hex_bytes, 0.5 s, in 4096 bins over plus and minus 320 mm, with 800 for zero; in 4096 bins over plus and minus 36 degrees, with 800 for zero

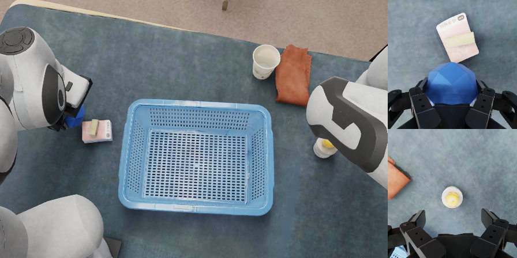R 334 838 307, 0 100 0, 60 0 -80, 85. L -312 928 384, 1 100 -1, -34 0 -94, 64. Camera 989, 0 94 34, 100 0 0

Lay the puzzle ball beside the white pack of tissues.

80080080080080080000A7FD80089B7FD7FA7FDB69
